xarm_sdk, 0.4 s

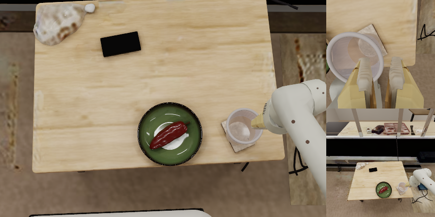R 415 -327 142, 1 12 -99, -10 -99 -12, 39. Camera 162 -34 1355, 25 -1 -97, -4 -100 0
arm.set_servo_cartesian([415.4, -326.7, 141.6, -173.1, 0.4, -5.8])
arm.set_gripper_position(222)

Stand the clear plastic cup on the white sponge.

arm.set_servo_cartesian([416.6, -329.1, 166.8, -173.1, 0.2, -5.7])
arm.set_gripper_position(251)
